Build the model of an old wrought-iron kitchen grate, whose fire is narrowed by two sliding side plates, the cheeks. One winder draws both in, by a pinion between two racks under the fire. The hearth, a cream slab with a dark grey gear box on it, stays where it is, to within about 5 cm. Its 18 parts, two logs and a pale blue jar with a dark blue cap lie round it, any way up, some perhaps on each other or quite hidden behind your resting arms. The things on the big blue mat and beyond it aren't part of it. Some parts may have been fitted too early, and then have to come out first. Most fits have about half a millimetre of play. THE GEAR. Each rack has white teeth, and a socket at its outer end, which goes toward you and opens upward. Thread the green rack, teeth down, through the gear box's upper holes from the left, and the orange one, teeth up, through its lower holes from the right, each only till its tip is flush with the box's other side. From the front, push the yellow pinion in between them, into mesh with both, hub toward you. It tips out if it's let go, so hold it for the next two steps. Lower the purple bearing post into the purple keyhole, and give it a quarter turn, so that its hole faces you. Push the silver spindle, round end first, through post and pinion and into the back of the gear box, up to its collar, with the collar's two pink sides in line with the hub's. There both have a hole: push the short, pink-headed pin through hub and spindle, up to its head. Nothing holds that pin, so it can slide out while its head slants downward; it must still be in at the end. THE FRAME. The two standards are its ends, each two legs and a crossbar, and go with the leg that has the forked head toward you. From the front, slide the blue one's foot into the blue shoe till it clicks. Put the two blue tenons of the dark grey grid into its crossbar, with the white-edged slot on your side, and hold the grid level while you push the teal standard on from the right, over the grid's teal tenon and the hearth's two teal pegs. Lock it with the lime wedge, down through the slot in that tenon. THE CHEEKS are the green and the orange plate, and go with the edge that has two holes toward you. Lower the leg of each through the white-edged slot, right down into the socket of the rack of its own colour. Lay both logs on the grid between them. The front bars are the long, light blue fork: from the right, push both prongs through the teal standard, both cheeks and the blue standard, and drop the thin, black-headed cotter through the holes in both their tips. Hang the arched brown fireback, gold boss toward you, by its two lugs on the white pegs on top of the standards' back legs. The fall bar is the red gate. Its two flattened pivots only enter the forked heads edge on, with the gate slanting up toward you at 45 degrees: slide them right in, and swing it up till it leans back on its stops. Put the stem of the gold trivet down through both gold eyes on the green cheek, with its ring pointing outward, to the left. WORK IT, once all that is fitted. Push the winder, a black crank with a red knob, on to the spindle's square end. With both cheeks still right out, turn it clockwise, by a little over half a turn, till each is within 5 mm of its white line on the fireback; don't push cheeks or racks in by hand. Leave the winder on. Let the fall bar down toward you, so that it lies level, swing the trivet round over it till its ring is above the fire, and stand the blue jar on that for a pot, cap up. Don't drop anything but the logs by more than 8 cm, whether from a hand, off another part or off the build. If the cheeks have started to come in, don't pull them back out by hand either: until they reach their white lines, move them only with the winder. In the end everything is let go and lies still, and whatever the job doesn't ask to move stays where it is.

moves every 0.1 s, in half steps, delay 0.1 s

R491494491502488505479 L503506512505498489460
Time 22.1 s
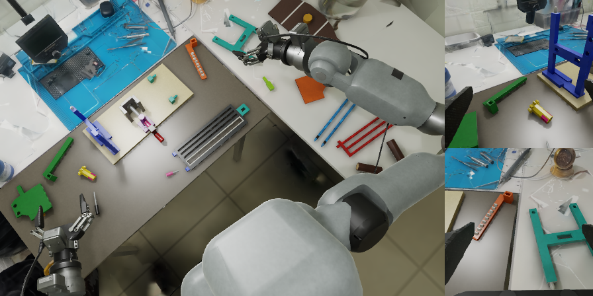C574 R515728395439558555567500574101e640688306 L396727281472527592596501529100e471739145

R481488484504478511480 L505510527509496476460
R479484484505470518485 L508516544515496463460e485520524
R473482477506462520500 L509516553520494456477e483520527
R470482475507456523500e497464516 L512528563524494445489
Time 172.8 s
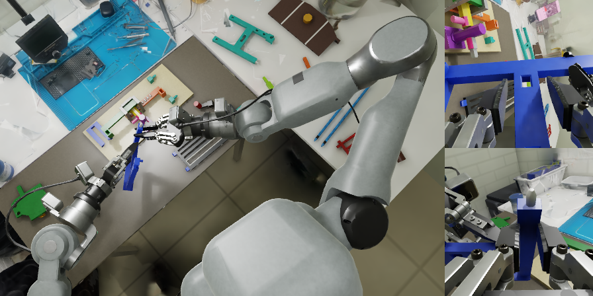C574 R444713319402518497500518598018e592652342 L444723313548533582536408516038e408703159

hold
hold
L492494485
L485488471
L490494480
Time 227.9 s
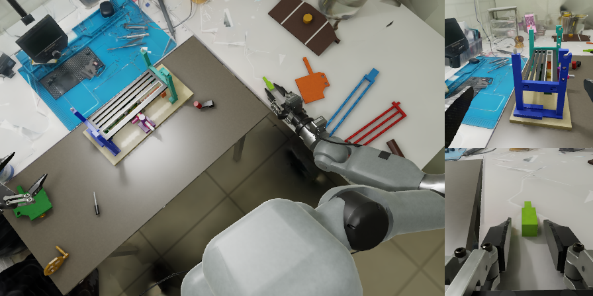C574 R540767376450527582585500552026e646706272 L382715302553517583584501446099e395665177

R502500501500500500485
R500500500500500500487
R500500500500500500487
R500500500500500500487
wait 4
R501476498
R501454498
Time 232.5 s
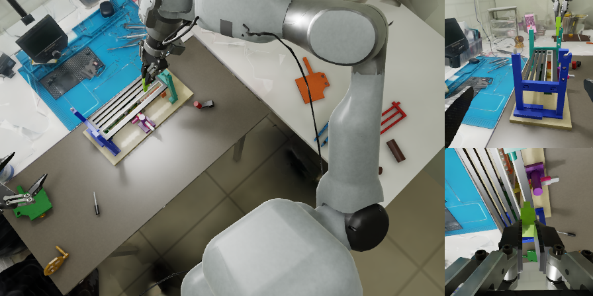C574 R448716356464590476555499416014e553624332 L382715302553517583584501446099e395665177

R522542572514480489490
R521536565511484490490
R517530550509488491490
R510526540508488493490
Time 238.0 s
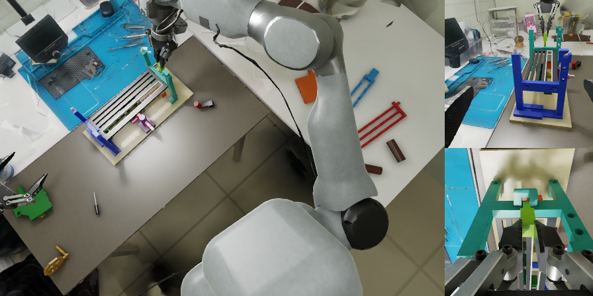C574 R455731375482596481571499429014e539636336 L382715302553517583584501446099e395665177

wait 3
R498500499
R496502498
R498504499
R498506499
R500508500
R500512500
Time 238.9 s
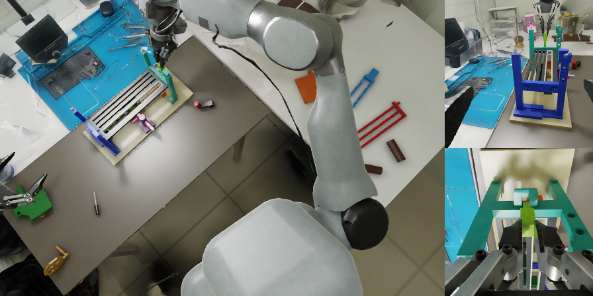C574 R454731375482596481571499429014e539635336 L382715302553517583584501446099e395665177

R500512500
R500512500
R500512500e507512510
R502512501e508514511
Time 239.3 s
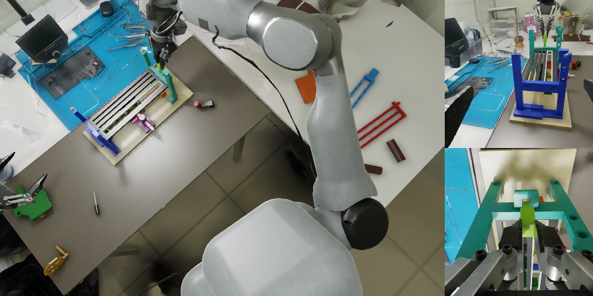C574 R454732375482597481571500429014e539636336 L382715302553517583584501446099e395665177

R498510495
R497506496
R499508497
R498510499
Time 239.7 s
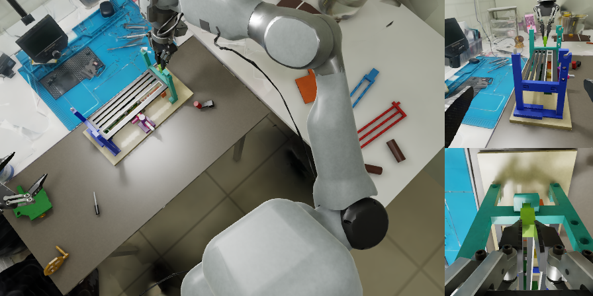C574 R455734375482597481571499429014e539638337 L382715302553517583584501446099e395665177

R498510499
R496508498
R496508498
R496508498
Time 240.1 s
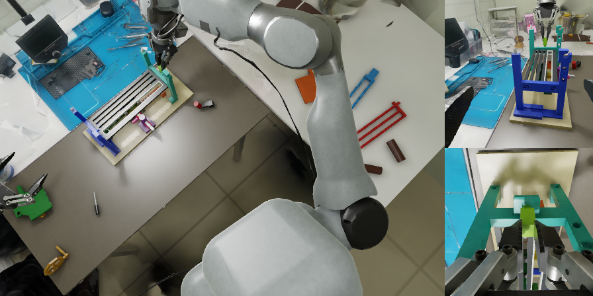C574 R455735375482597481571499429014e539638337 L382715302553517583584501446099e395665177

R499508497
R499508497
R498510499
R498512499
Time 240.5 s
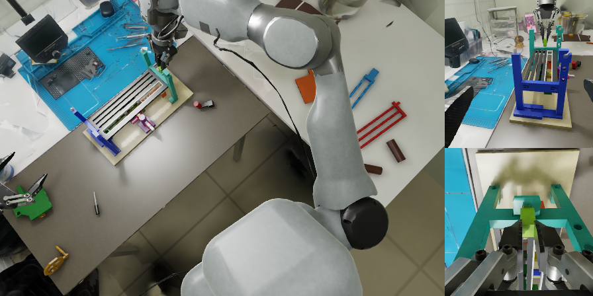C574 R454736375482596481571499429014e539639337 L382715302553517583584501446099e395665177

R498510499e507512508
R500506500e507512508
R497506496
R497506496
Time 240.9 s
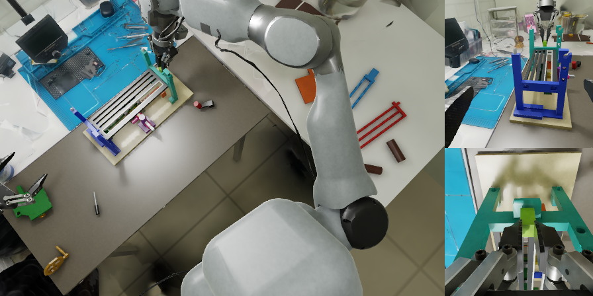C574 R454738375482597481571499429014e540640338 L382715302553517583584501446099e395665177

R497506496
R497504496
R497504496
R498504499
R498504499
R498504499
hold
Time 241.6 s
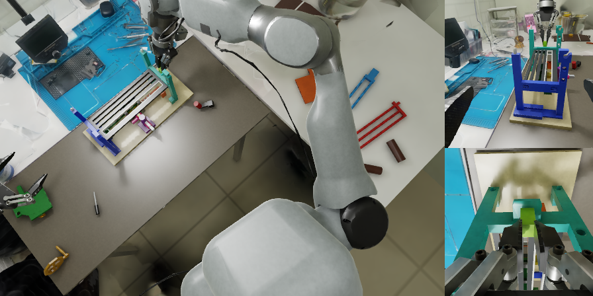C574 R454738375482596481571499429014e540641339 L382715302553517583584501446099e395665177

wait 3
R500504500500500500524
R500504500500500500524
R500502500500500500520
R500498500500500500506
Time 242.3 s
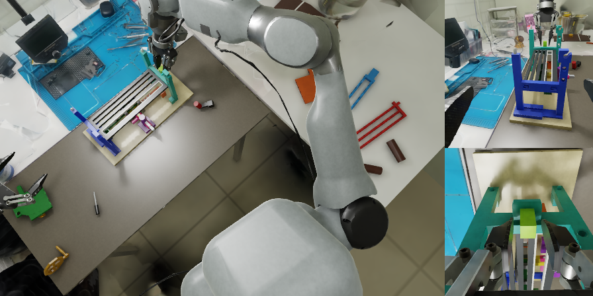C574 R454739375482596481571499429033e540641339 L382715302553517583584501446099e395665177

hold
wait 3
R504488502
R506480505
R507470508
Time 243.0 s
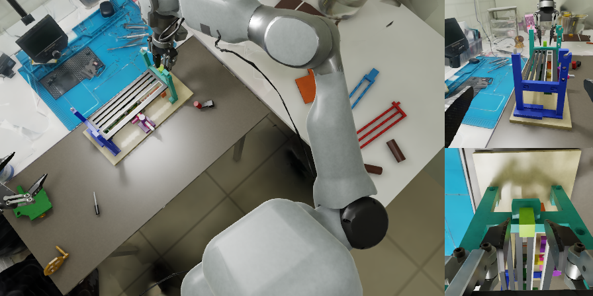C574 R454738375482596480571499430036e540640338 L382715302553517583584501446099e395665177

R507464510
R505460513
R505460513
R503476508
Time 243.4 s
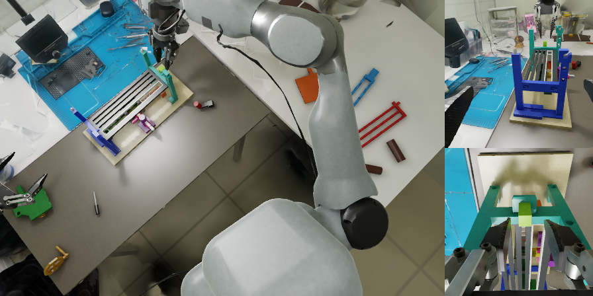C574 R456731376482596480571499430036e541638338 L382715302553517583584501446099e395665177

R500490504
hold
hold
R511490496495512506540 L496518485497488501500
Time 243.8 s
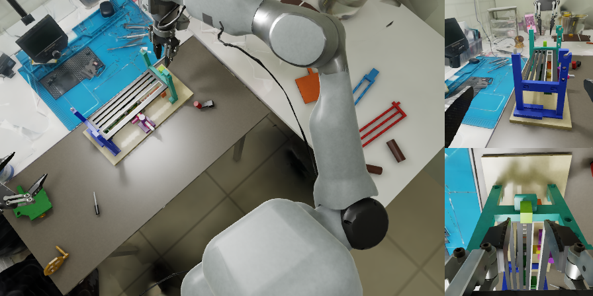C574 R456729377482596481571499429036e543637338 L382715302553517583584501446099e396666175

R523482493490524513540 L493534468493474501500
R542472491484536519532 L495552445489458499500
R550466483481542522514 L501556436489446499500
R557464482476550522505e633484494 L506562426493436497500
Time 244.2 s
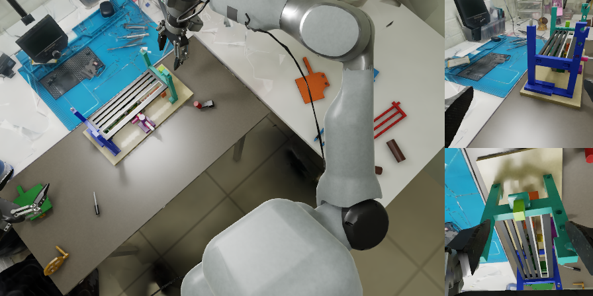C574 R462725377467592478554499416077e557635339 L378727293529526592595499470099e406677157

R555466477471556524500e635492486 L505560423494430499500
R551482480464558516500 L505562423491434500500
R542494482457558513500 L508562426489440499500
R527500484453556511500 L506558439489448499500
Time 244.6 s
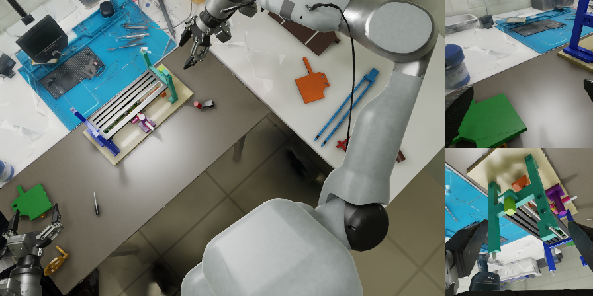C574 R472718375444579477515483403080e583635337 L374742276480534592598499521099e437701132

R522500486453556511500e558508485 L510556450490456498500
R515504487452556508500e542496482 L511544463493468497500
R522514490450554503500 L511534472495476497500
R518518491449552505500 L504524478496480500500
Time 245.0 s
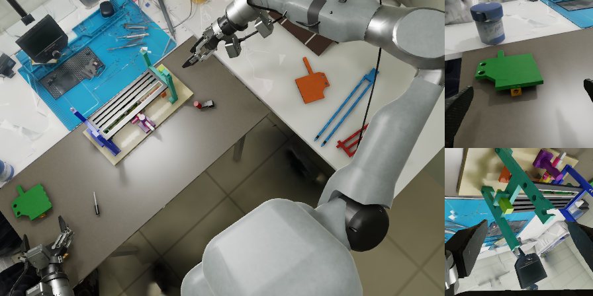C574 R475717373427565479477448417080e595638335 L373753265453540579586501550099e451705127

R512518488448552507500e525492483 L506522483496484498500
R511518485446552506500e514476480 L504512491498492499500
R514522489446550501500 L504502500
R512520488446548503500
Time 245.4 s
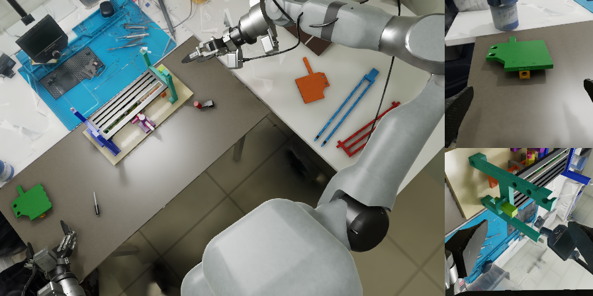C574 R477719373416553487456421459080e601638332 L373756262446542573581502558099e454706126

R511520490445548505500
R514518489443548504500
R514516489441546503500
R515512492440544505500
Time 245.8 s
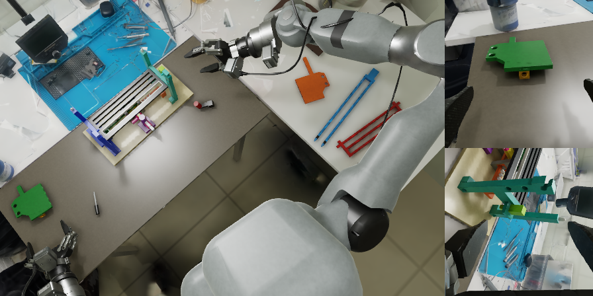C574 R478721372411546498454412513080e605638329 L373756262446542573581502558099e454706126

R517512492438542504500
R522508495436536505500e536524490
R524500496435532507500e544536492
R527492504433524511500
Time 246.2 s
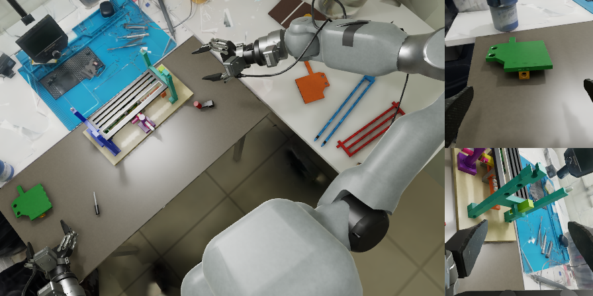C574 R482723372410543505470429564080e610640327 L373756262446542573581502558099e454706126

R529486505433514515500
R536488521440508516500e525558507
R537488524444502516500e524564511
R531482528451502515500
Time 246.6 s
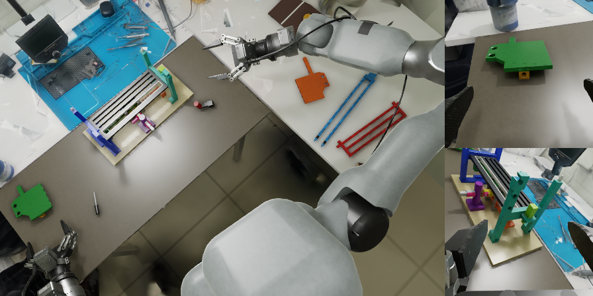C574 R488720372406533494482466592080e616648327 L373756262446542573581502558099e454706126

R528488526461502513500
R523492517472500509500
R518496513478500505500
R513494510482500505500e505526503
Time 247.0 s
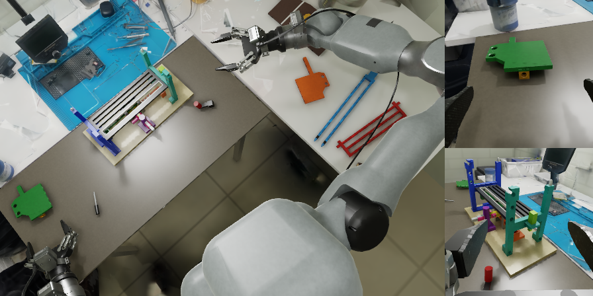C574 R493716376403521486484491598080e616655329 L373756262446542573581502558099e454706126

R512498508484500506500e505526503
R508498506489500504500
R503502504
hold
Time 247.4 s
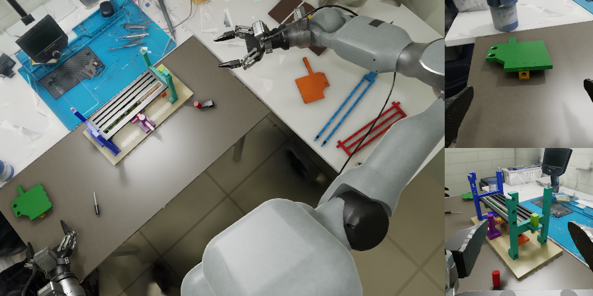C574 R495716377403517484484500599080e617658330 L373756262446542573581502558099e454706126

hold
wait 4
L492510518503502499500
L484518534
L475524539
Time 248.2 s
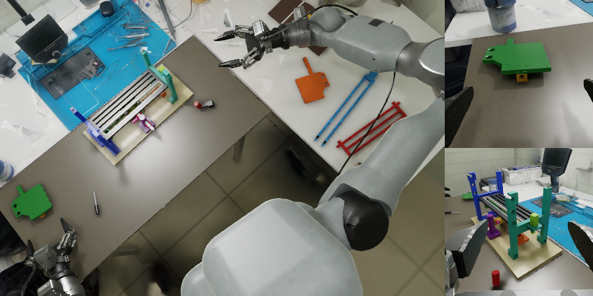C574 R495716377403517484484500599080e617658330 L372757265447541574582501558099e452707128

L474522541
L473520534
L475520530
L478518523
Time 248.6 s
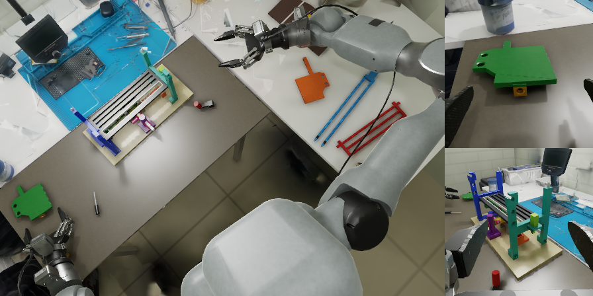C574 R495716377403517484484500599080e617658330 L368761272447541574582501557099e442711133

L484514519
L490510513
L491508509
L496506505
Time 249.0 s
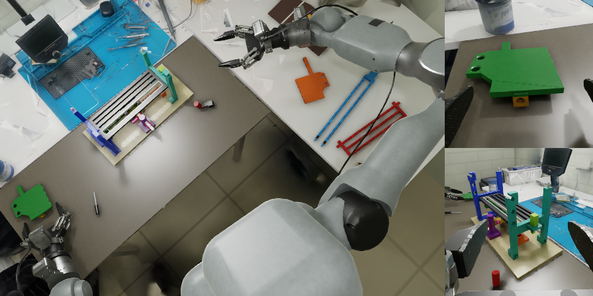C574 R495716377403517484484500599080e617658330 L365763276447541574582501557099e438713136

L497504501
hold
hold
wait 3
L500500500502502501460
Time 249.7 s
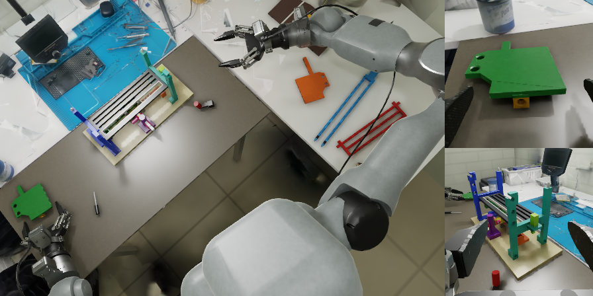C574 R495716377403517484484500599080e617658330 L365764276447541574582501558099e437713137

L500500500502502501460
L499502497498500499460
L501500498500500500460
L501500498500500500460
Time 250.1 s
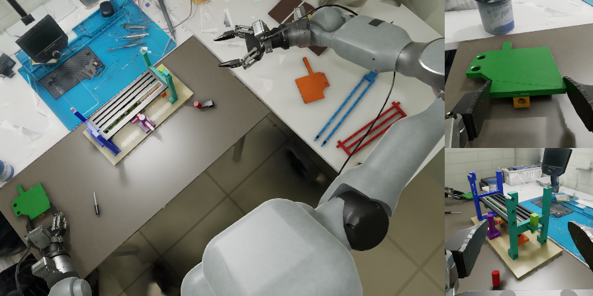C574 R495716377403517484484500599080e617658330 L364764276448541575582501557068e437713137

L500500500501500498460
L500500500501500498460
hold
hold
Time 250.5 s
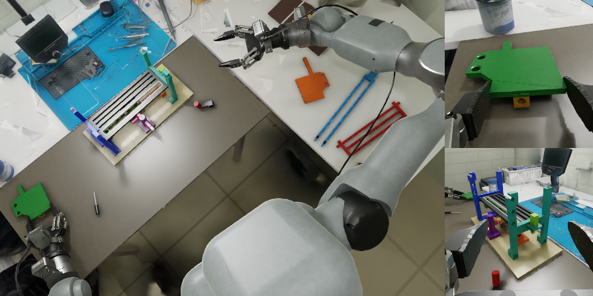C574 R495716377403517484484500599080e617658330 L364764276448541575582500557068e437712136

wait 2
L500478500499500502490
L500456500
L507424519498510519490
L513406533495520535490
L527402546493528548490
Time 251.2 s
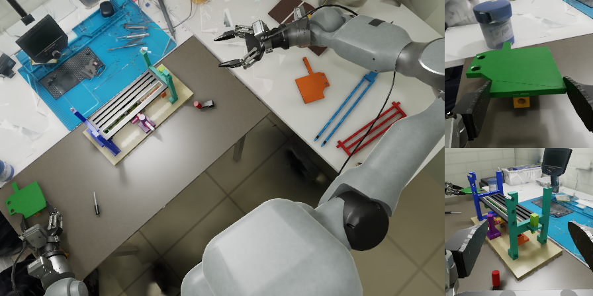C574 R495716377403517484484500599080e617658330 L365754278448538576584509553068e436709136

L533400553492534556490
L536406556489536557490
L531404556490536559490
L535414554493538558490
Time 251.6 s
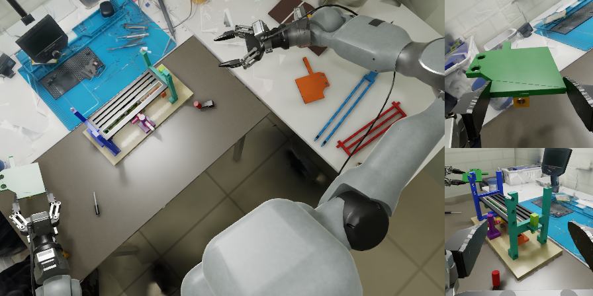C574 R495716377403517484484500599080e617658330 L371735288455524586583547531068e429700136

L534422549493538558490
L529436542494538557490
L529440542494540555490
L528452539494540555490
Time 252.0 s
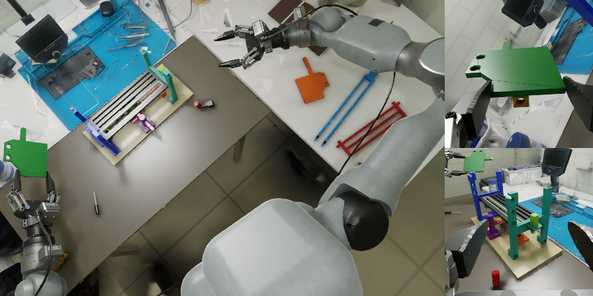C574 R495716377403517484484500599080e617658330 L379720298474513596560580505068e422693140

L531454539494542555490
L530462536495542553490
L528460535497544554490
L528468535496544551490
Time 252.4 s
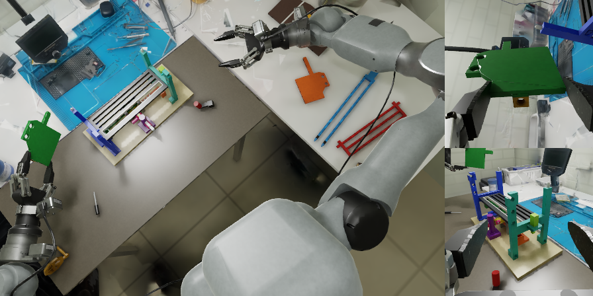C574 R495716377403517484484500599080e617658330 L387712305501513599523597488068e413686146

L527470537496544551490
L530476534496546551490
L531476532496546551490
L529480531497546549490
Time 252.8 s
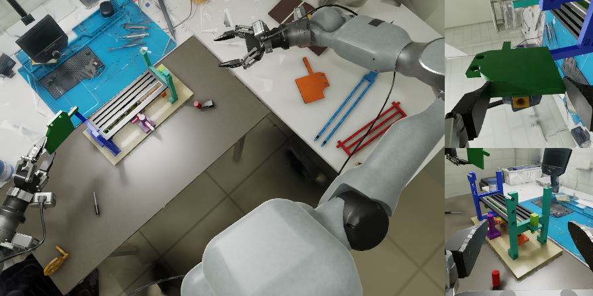C574 R495716377403517484484500599080e617658330 L395708312529522593480597484068e403674159

L530480534497548549490
L529486531495548548490
L529490527492546549490
L525496523492544549490
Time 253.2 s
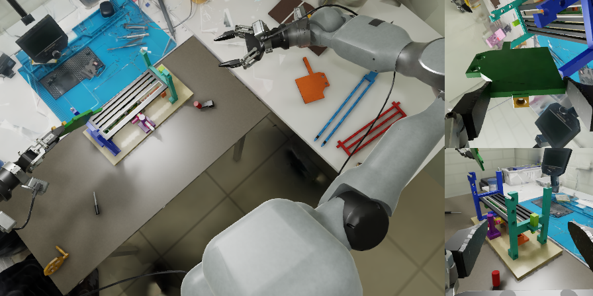C574 R495716377403517484484500599080e617658330 L403705318549538578443582496068e397654179

L527496523494542546490
L527494528494540541490e522416599
L529490529496540538490e536410603
L522496524493540543490
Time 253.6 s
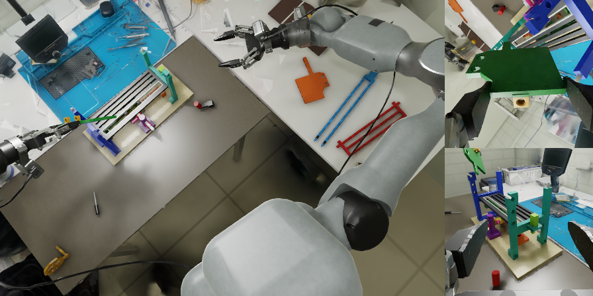C574 R495716377403517484484500599080e617658330 L409704323556558559421559516068e400636199

L520500523494540546490
L525496527494542546490e560428594
L526494530494544546490e572428597
L513504524493542548490
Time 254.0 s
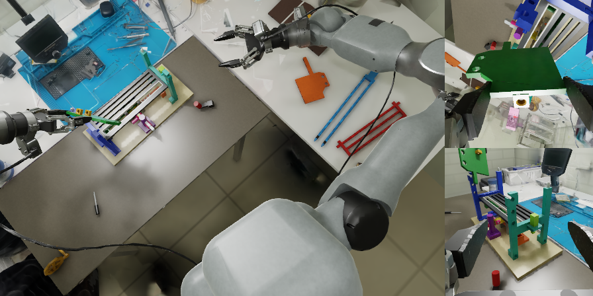C574 R495716377403517484484500599080e617658330 L414705328548578540414533540068e409623217

L509510524493540543490
L503518521494534537490
L497526521494530532490e549482560
L488528512493522525490e537490548
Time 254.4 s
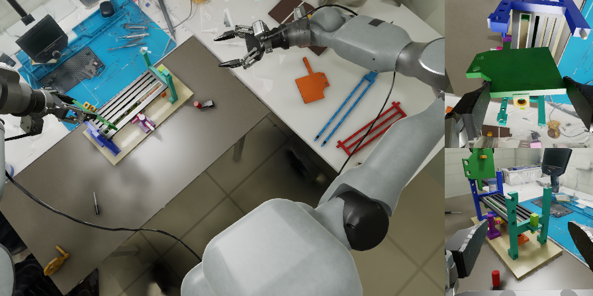C574 R495716377403517484484500599080e617658330 L415708333532591525422509562068e420615232

L484526506493516521490
L485522504495512515490
L489520506496510514490
L492512503498504508490
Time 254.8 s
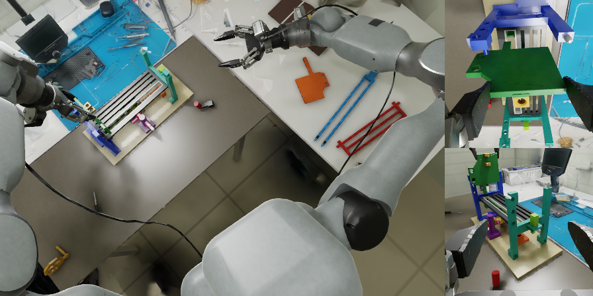C574 R495716377403517484484500599080e617658330 L412712335521596519430501571068e425614239

L497504501
hold
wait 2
L501506494
L502510492498498499490
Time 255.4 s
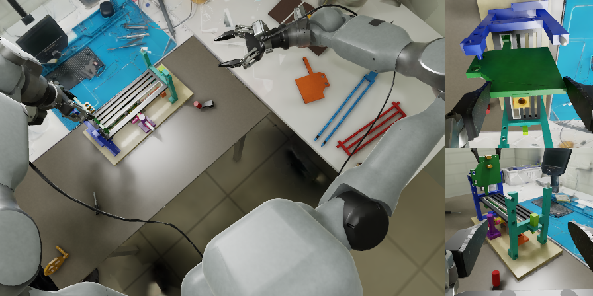C574 R495716377403517484484500599080e617658330 L412713335519597518431500572068e426614240

L503508495
L501508498
L501512498e484512497
L501512498e480514495
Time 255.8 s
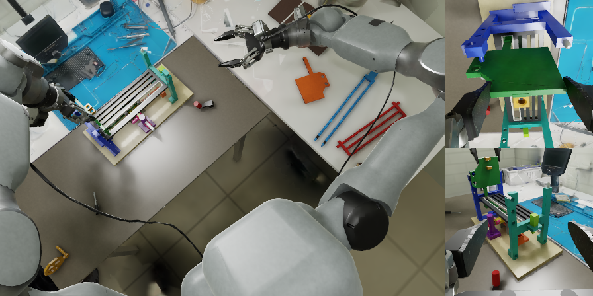C574 R495716377403517484484500599080e617658330 L412715334519597518430500571068e425615240

L504508500
L504508500
L503508499
L503512499
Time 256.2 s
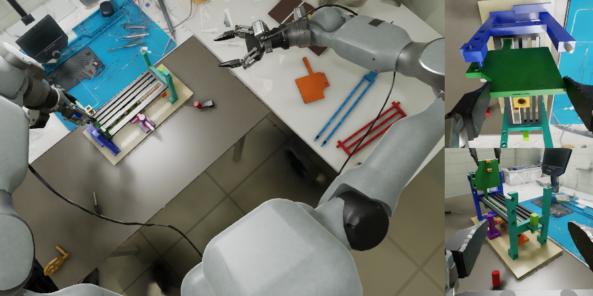C574 R495716377403517484484500599080e617658330 L412717334519597518430501571068e423616239

L502514501
L503514499
L503510499e486512498
L503508499e486512498
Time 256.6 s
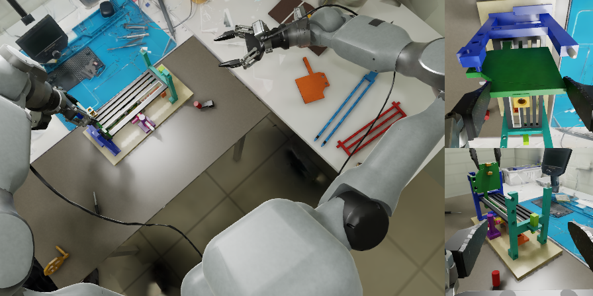C574 R495716377403517484484500599080e617658330 L411719334519597518430501571068e422617240

L504508502
L504512500
L503516499
L503514499
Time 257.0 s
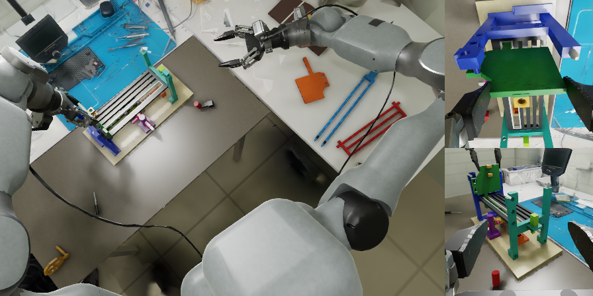C574 R495716377403517484484500599080e617658330 L412721334519597518430500571068e421618239

L503512499
L502514501
L503512499
L503508499
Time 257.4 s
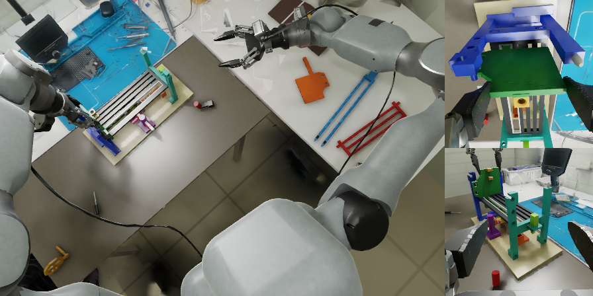C574 R495716377403517484484500599080e617658330 L412723334519597518430501571068e420619240

L502506501
L502506501
L503506499
L503504499
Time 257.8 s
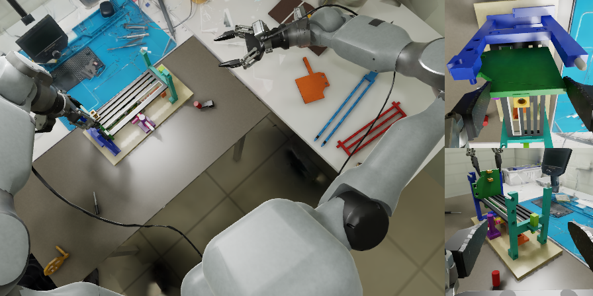C574 R495716377403517484484500599080e617658330 L412724334519597518430501571068e420620240

L503504499
L503504499
L503504499
L503504499
L503504499
L503504499
L503504499
L503504499498500499516
L503504499498500499516
L503504499500500500514
L500498500500500500505
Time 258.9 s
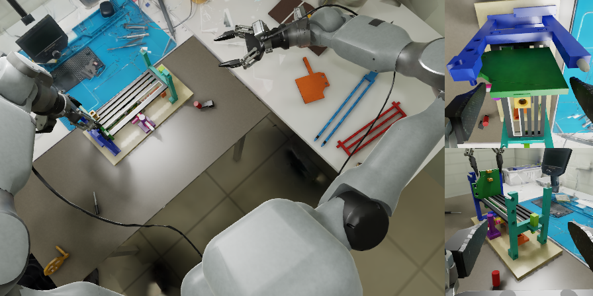C574 R495716377403517484484500599080e617658330 L412725334519597517430501571081e420620240

hold
hold
hold
L498492499
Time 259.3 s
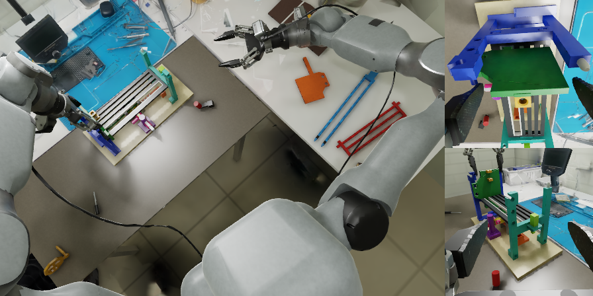C574 R495716377403517484484500599080e617658330 L412725334519597517430501571083e420620240

L495482497
L491470496
L489462495
L490460493
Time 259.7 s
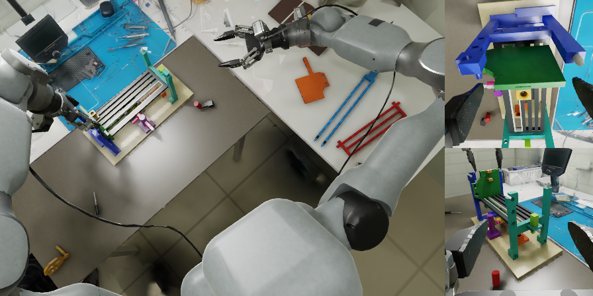C574 R495716377403517484484500599080e617658330 L412721333520597517430502571083e420619239

L490460493
L491478496
L494492499
L496500498
